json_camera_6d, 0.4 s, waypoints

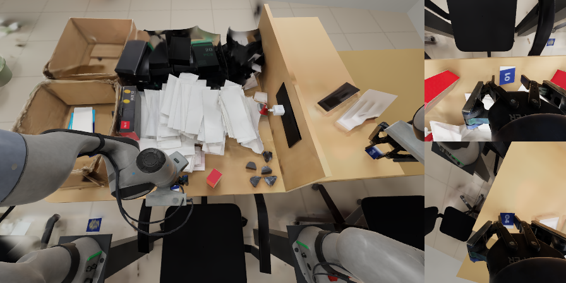R 554 34 587, -3 42 91, -54 -77 34, 40. L -167 185 754, -3 41 91, -100 2 -4, 74. Camera 793, 3 -40 -92
{"right": {"position": [0.554, 0.034, 0.587], "rotation": [-0.844, 0.476, -0.248, -0.536, -0.771, 0.345], "gripper": 0.040}, "left": {"position": [-0.167, 0.185, 0.754], "rotation": [0.039, 0.914, -0.404, -0.999, 0.024, -0.043], "gripper": 0.074}}

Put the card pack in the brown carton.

{"right": {"position": [0.554, 0.025, 0.574], "rotation": [-0.843, 0.480, -0.241, -0.537, -0.773, 0.337], "gripper": 0.000}, "left": {"position": [-0.167, 0.185, 0.754], "rotation": [0.039, 0.915, -0.403, -0.999, 0.023, -0.044], "gripper": 0.074}}
